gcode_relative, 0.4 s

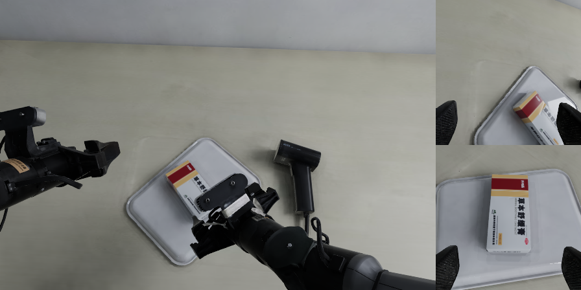R 217 -4 124, 52 46 -72, 66 -75 1, 88. L 265 216 212, 70 -29 -66, -3 -93 37, 88. Camera 13 -21 704, 50 4 -87, 9 -100 0

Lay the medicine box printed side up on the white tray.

T1 G91 G1 X0.5 Y0.1 Z-0.2 A0.0 B0.0 C0.0 S88.2
T2 G91 G1 X0.0 Y0.0 Z0.0 A0.0 B0.0 C0.0 S88.2
